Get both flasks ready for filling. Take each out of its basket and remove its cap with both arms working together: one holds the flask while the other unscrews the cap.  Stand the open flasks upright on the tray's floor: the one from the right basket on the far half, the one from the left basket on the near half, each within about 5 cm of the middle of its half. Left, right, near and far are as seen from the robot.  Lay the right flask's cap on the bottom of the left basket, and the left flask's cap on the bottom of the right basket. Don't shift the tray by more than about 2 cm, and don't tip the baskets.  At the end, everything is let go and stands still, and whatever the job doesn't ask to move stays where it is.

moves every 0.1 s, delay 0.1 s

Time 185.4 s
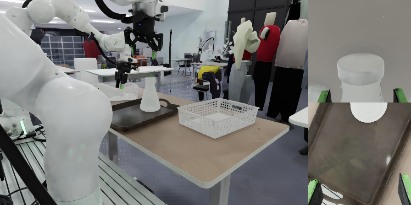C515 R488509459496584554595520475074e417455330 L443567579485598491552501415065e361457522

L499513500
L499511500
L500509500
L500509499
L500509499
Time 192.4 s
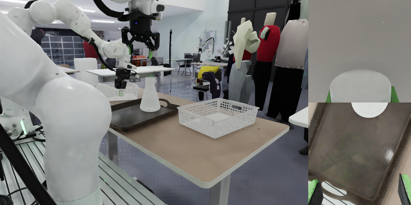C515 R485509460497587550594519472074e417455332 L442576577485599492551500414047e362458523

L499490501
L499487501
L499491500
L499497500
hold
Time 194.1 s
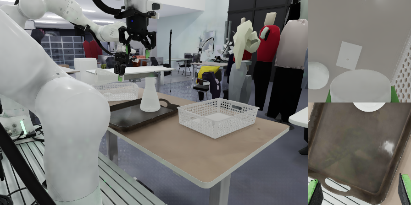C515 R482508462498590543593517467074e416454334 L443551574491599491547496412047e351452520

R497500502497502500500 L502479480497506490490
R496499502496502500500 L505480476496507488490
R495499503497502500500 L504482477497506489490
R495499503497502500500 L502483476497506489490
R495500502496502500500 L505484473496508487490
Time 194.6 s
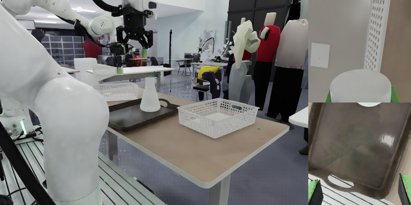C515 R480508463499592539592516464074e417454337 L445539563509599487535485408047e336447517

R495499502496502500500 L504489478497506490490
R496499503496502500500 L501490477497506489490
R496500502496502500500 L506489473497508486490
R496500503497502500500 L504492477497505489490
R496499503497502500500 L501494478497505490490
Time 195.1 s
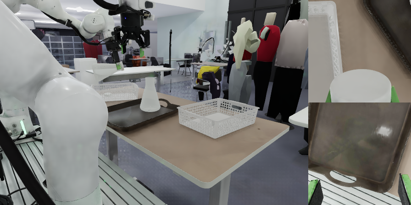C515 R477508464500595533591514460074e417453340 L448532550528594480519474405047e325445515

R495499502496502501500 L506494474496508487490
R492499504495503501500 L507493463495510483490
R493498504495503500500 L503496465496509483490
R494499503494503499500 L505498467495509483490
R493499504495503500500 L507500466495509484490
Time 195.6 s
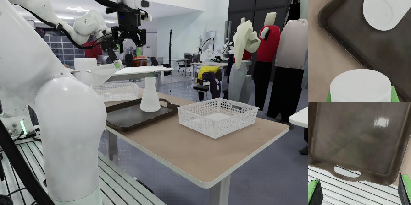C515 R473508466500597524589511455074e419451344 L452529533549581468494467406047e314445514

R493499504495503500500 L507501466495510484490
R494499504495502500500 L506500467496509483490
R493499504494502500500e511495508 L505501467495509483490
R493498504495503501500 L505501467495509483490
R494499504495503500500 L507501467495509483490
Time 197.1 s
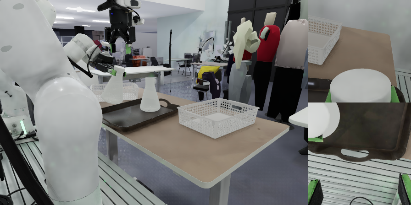C515 R463507470500600504583502445074e428448355 L461530485567522429431483430047e323445520

R499500501 L505497478497506489490
R498500501498501500500 L505502477497505490490
R499500501 L506505482498504492490
R499500501 L505499485498503492490
R500499501499501500500 L502502487498503494490
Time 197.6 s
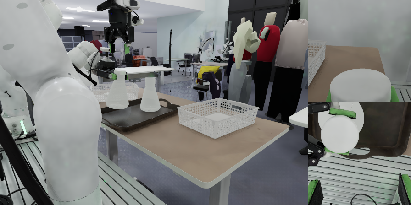C515 R463507471500600501583501444074e429447356 L463531475562509422423492437047e334446514

R499499500 L503502488499502495490
L503500492499502495490
L502500496499501497490
R500501500 L501500496499501498490
R500501500499501499500 L502500495499501497490
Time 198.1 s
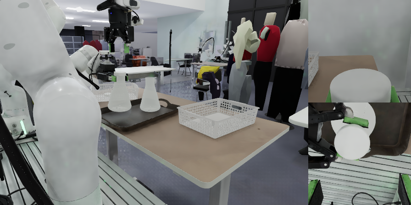C515 R462507471499600501582501443074e430447357 L464532470559503420420497440047e339447511

R499500501 L503501493499501497490
L503502492499501497490
L502500495
hold
hold
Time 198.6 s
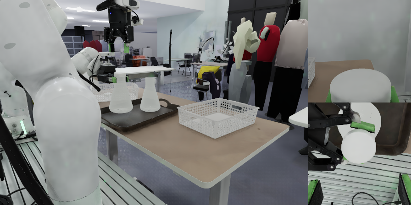C515 R462507471500600500582500443074e430447357 L465532467558500418418499442047e342447509

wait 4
R500513501
R500526502
R501534502
R500529502
R500521501
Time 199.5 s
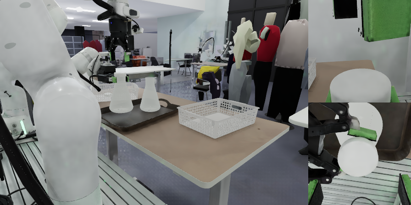C515 R462517472500600499582499443074e430447358 L465532467558500419419500442047e342447509

R500517501
R500514501
R499511501
R499510501
R500509500
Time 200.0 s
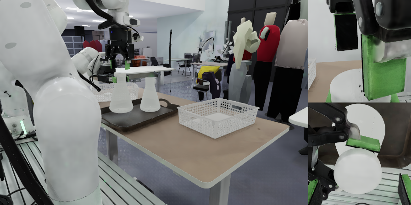C515 R462525472500600499582499443074e430447358 L465532467558500419419500442047e342447509

R500508501
R500507501
R499507501
R500506500500500500460
R500504501500500500460
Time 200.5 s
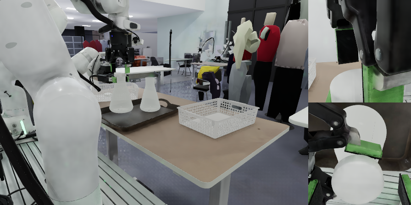C515 R462528472500600499582499443072e430447358 L465532467558500419419500442047e342447509

R500501501500500500460
R501500501500500500460
R501500500500500500460
R501500500500500500460
R501500499500500500460
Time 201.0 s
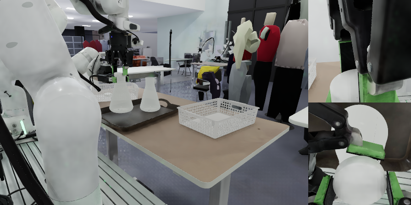C515 R462528472500600499582499443052e431447358 L465532467558500419419500442047e342447509

R501500499500488500460
R501500499500476500490
R501500500500461500490
R501501500500449500490
R501501500500446500490
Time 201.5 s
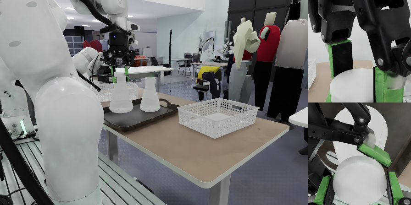C515 R462528472501600499599499485052e433447358 L465532467558500419419500442047e342447509

R501500500501447500490
R501500500501446500490
R501500500500446501490
R501501500500446500490
R501501500500446500490
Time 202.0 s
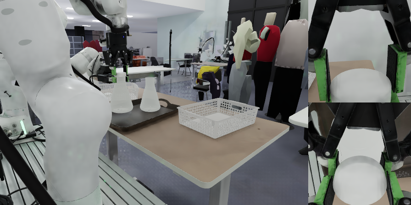C515 R462528472501600499564500577052e437445356 L465532467558500419419500442047e342447509

R501500499501455500490
R500501498500465501490 L500497499
R501501499500477500490e507499497 L501497499
R500499499500486500490 L500497500
R500497500500491500490
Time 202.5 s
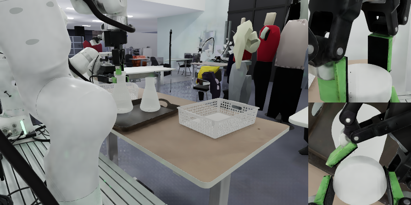C515 R462527472501600500504500600052e440445354 L465532467558500419419500442047e342447509

R500495500500494500490
R500496499
L500503500
L500504500
L500503500
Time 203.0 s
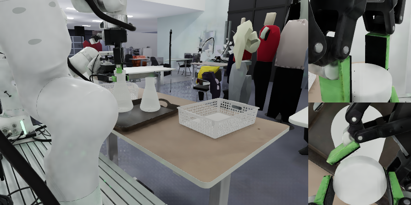C515 R462526472501600500497500600052e440445354 L465531467558499419419499442047e342447509

L500502500
hold
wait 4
R502488499
R504475499
R516481496 L500505500
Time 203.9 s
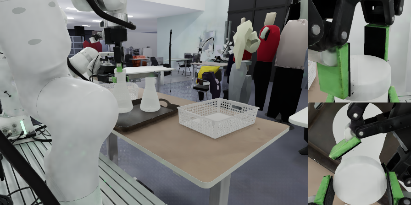C515 R463523472501600500496500600052e440445353 L465532467558500419419499442047e342447509

R526498495 L500509499
R535512493 L500513498
R519507499 L501508498
R515506498 L501506499
R521510497 L500507499
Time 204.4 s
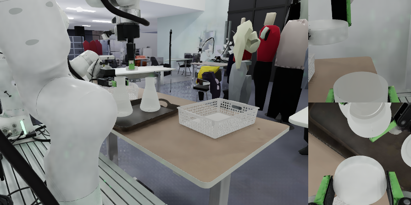C515 R476522469501600500497500600052e442445353 L465536467558500419419499442047e345448507

R533514494 L500511498
R522510498 L500509498
R518509499 L501504499
R523510497 L501502500
R534514494 L501503500
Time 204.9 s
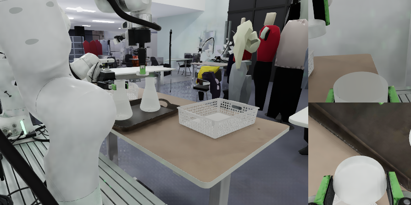C515 R488527465501600500496500600052e444444354 L464540466558500419419500442047e348449506

R523510498 L501503500
R519508499 L501503500
R523509497 L501503499
R534514495 L501504499
R524511499 L502502499
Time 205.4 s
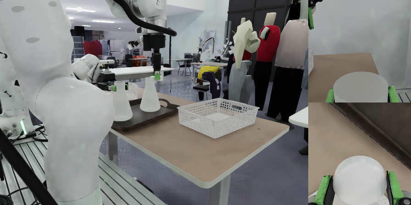C515 R503532462501600500497500600052e447444356 L464542466558500419419499442047e349450505

R519509500
R523508497
R534513494
R524511498
R520508500
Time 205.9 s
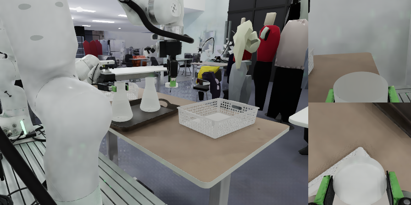C515 R518538459501600500497500600052e453444360 L464542466558500419419500442047e349450505

R524508498
R534513495
R524511499
R520508500
R524508498
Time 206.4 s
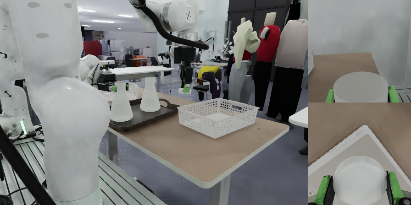C515 R531543456501600500496500600052e460445364 L465542466558500419419500442047e349450505

R535514495
R525512499
R520510500
R522511498
R532517495
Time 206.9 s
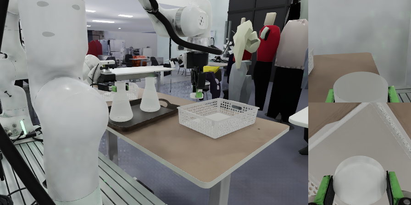C515 R544548453501600500496500600052e467447367 L465542466558500419419499442047e350450505

R524514499
R514517503
R510524502
R515535500
R512525501
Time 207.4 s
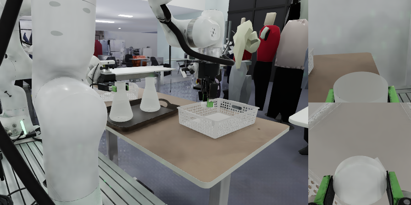C515 R554559451501600500496500600052e474449370 L465542466558500419419499442047e350450505

R504519504
R499518504
R500525504
R501521504
R501513504
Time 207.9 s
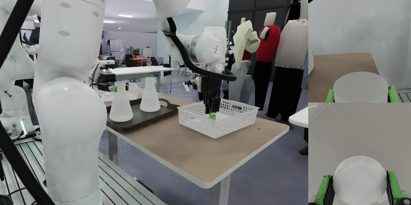C515 R556571451500600500496500600052e480452374 L465542466558500419419499442047e350450505

R500507503
R500508503
R500508503
R500508504
R500508504
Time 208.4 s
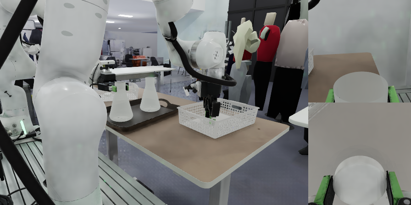C515 R556575451501600500496500600052e482453375 L465542466558500419419499442047e350450505

R500508504
R499509503
R500506503
R500502504 Le502501495
R500501504 Le502501495
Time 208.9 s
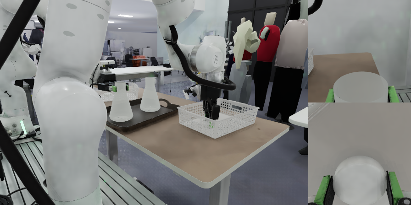C515 R556578451501600500496500600052e483454376 L465542466558500419419499442047e350450505

R500501504
R500501504
R500501504
R500501503
hold
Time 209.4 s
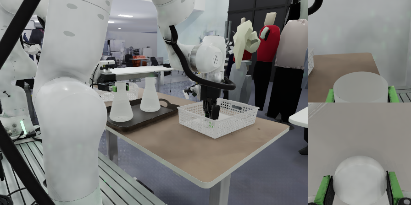C515 R556578451501600500496500600052e483454376 L465542466558500419419499442047e350450504

hold
hold
hold
hold
R499501500500500501514 L499500500500501499528
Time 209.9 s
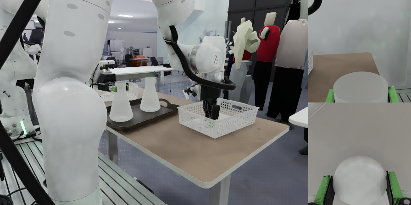C515 R557578451501600500496500600052e484454376 L465542466558500419419500442047e350450504

R499501500500500501510 L499500500500501499528
R499500500500500501510 L499501502500500500528
R500498500500500500505 L500501502500500500522
R501486500 L494498510500500500513
R499477499 L488496519500500500505
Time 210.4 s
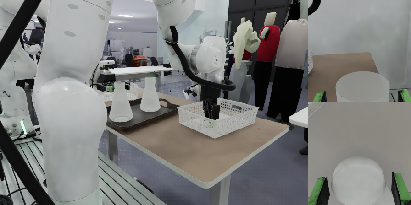C515 R557577452501600500497500600062e482454375 L464542467558500418418500442075e347449506

R499461499 L479482529
R499452499 L476470532
R499447498 L482459525
R498447498 L488457516
R499460499 L495471505
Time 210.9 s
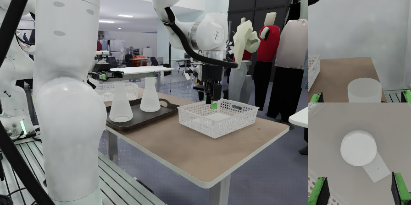C515 R557556452501600501497499600062e476450371 L455529480558499419419500442075e333446517

R499473499 L497486503
R500485499 L498496501
R500486499 L498494501
R499486499 L499493502
R499492499 L499496501
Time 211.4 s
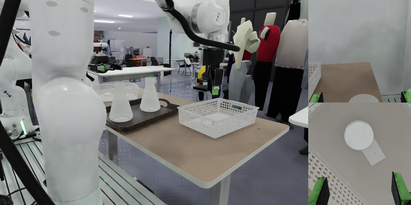C515 R557544452501600500497500600062e473449369 L454521481558500419419500442075e324446522

R499495499
R499494499
R499491499
R499491499
R500492499
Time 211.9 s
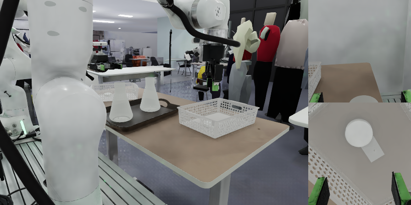C515 R557540452501600500497500600062e472448368 L454521481558500418418500442075e323446523

R500494499
R499496499
R499499499
hold
hold
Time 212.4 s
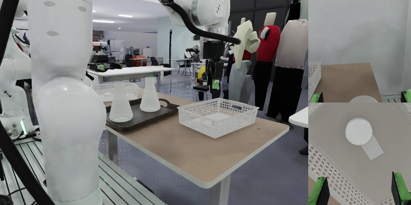C515 R557538452500600500497500600062e472448368 L454521481558500418418500442075e323446523

hold
hold
hold
hold
hold
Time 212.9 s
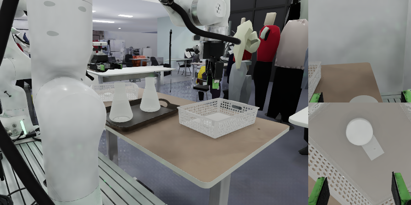C515 R557538452500600500497500600062e472448368 L454521481558500418418500442075e323446523

hold
hold
hold
hold
hold
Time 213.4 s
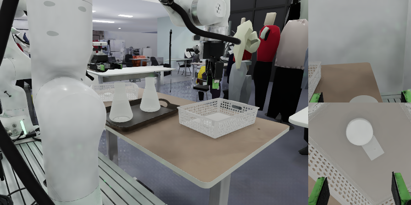C515 R556538452500600500497500600062e472448368 L454521481558500418418500442075e323446523

done
